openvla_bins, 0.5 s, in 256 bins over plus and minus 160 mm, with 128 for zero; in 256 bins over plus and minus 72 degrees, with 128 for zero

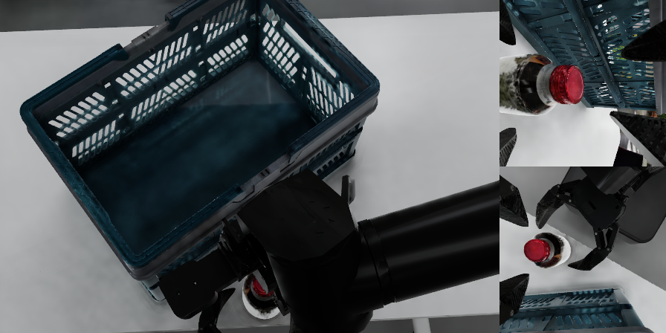R 22 153 811, 0 39 92, -54 -78 33, 60. L 26 195 928, 31 -65 69, 94 31 -13, 94. Camera 976, 0 -39 -92

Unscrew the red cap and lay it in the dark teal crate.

128 130 133 128 128 128 161 128 127 128 128 128 128 148
